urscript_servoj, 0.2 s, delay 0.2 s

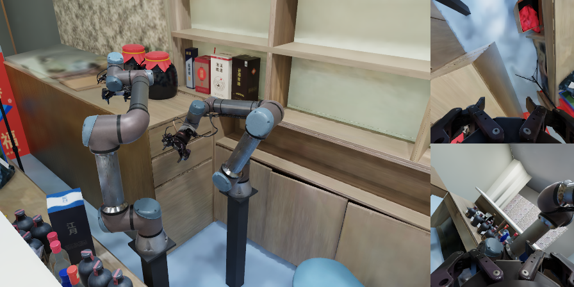R joints 102 -116 124 -32 -20 -18, 80 102 362, -48 86 -15, 61 45 66, 88. L joints 53 -88 74 -103 -81 -15, 586 81 495, 46 -15 -88, 32 95 1, 88. Camera -1034 904 1119, 63 -62 -46, -70 -71 0
servoj([1.7756, -2.0318, 2.1688, -0.5585, -0.3415, -0.3123]) # right
rq_move(0) # right
servoj([0.9240, -1.5385, 1.2954, -1.7973, -1.4117, -0.2678]) # left
rq_move(0) # left

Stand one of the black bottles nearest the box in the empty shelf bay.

servoj([2.3739, -1.8708, 2.2148, -0.5171, 0.3515, -0.2017]) # right
servoj([0.8019, -1.3015, 1.0566, -1.8026, -1.4067, -0.2661]) # left
